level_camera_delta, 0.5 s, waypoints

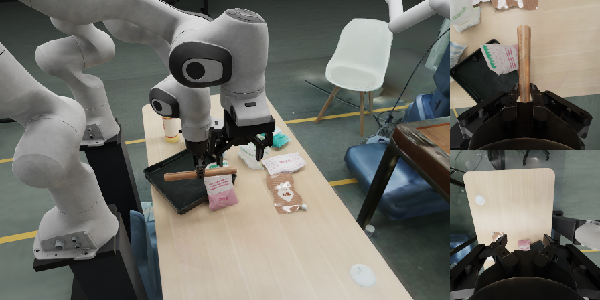R 34 491 562, 0 100 0, -97 0 -22, 85. L -83 711 758, 0 100 0, 15 0 -99, 25. Camera 909, 0 63 77, 100 0 0

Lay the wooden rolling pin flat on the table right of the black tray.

R500500500500500500500 L498607431500489500476
